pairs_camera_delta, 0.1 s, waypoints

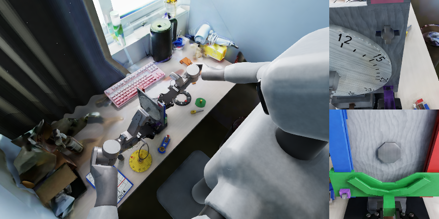R -28 -8 855, -68 72 -14, -71 -60 36, 16. L -43 77 785, 61 -28 75, 71 61 -35, 13. Camera 798, 0 -52 -85

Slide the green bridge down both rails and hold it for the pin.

R: position x=+0 y=+0 z=+0 rotation rx=-0.4 ry=+0.2 rz=+0.2 grip=-16 | L: position x=+5 y=-4 z=+2 rotation rx=-0.1 ry=-0.3 rz=-0.1 grip=-13
